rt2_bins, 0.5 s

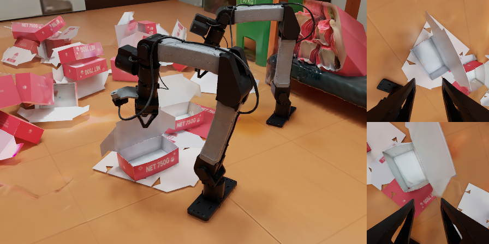R 307 -127 203, 34 16 -93, 67 -73 12, 51. L 245 311 205, 21 -6 -98, 62 -77 17, 51. Camera -385 1084 736, 47 -74 -48, -85 -53 -1

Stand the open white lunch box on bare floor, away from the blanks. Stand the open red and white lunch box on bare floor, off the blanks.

0 111 171 111 120 128 160 125 119 123 112 125 143 162 126
